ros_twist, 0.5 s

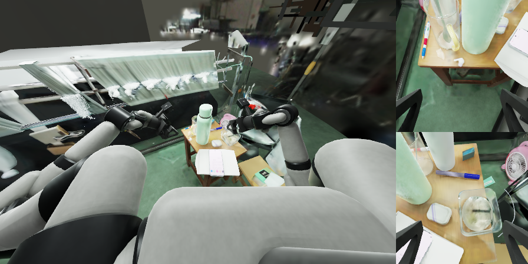R 488 -148 179, 63 29 -72, 41 -91 0, 89. L 482 177 160, 38 -61 -69, -85 -53 0, 89. Base. Camera 63 57 556, 70 -2 -71, -1 -100 2

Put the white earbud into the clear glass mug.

right_twist: {linear: {x: 0.000, y: 0.000, z: 0.000}, angular: {x: 0.00, y: 0.00, z: 0.00}}
right_gripper: {position: 0.089}
left_twist: {linear: {x: 0.000, y: 0.000, z: 0.000}, angular: {x: 0.00, y: 0.00, z: 0.00}}
left_gripper: {position: 0.089}
cmd_vel: {linear: {x: 0.049, y: 0.003}, angular: {z: 0.002}}
